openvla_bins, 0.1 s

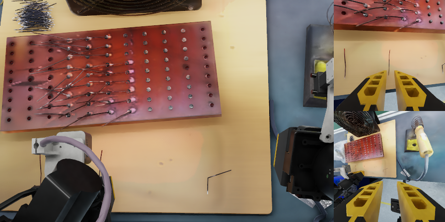R 151 42 632, -14 -15 98, 98 9 15, 26. L -105 106 846, 25 -26 93, 96 -7 -27, 14. Camera 864, -8 -29 -95

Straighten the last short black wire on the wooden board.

128 128 128 128 128 128 71 128 128 128 128 128 128 41
